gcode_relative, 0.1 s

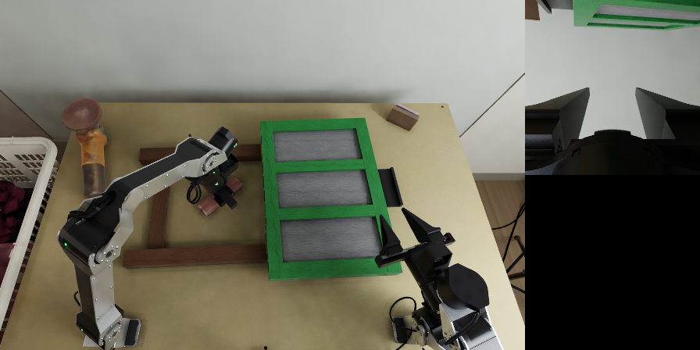R 221 -277 171, 95 28 -14, -28 96 -2, 51. L 339 125 22, 7 -8 -99, 75 66 0, 38. Camera -1 15 810, 45 -1 -89, 0 -100 1

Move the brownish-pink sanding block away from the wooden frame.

T1 G91 G1 X0.0 Y0.0 Z0.0 A0.0 B0.0 C0.0 S49.8
T2 G91 G1 X0.0 Y0.0 Z0.0 A0.0 B0.0 C0.0 S0.0
